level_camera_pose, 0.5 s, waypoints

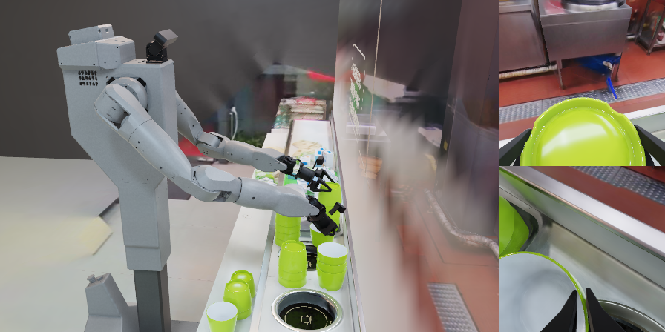R 341 919 1711, 51 75 42, 45 18 -87, 8. L 355 781 1882, 88 35 -32, -35 1 -94, 82. Base. Camera 989, 0 34 94, 100 0 0
R585730678551575542545518413008 L589695721588535468465501406082 B500500500

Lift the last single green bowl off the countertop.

R584718675555572543544518412000 L587692718588534466464501407090
